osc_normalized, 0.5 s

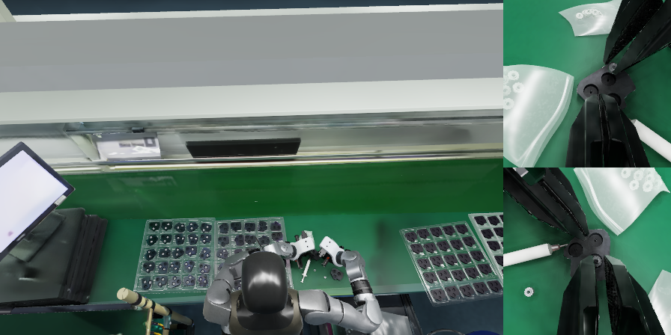R 222 -242 32, 42 49 -76, 76 -65 -1, 6. L 230 -210 23, 14 -77 -62, -98 -18 1, 0. Camera -128 38 1177, 56 -1 -83, -3 -100 -1

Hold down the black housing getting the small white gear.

[0.013, 0.009, -0.071, 0.001, -0.003, 0.004, 0.93, -0.010, 0.016, -0.060, 0.000, 0.000, 0.000, 1.00]
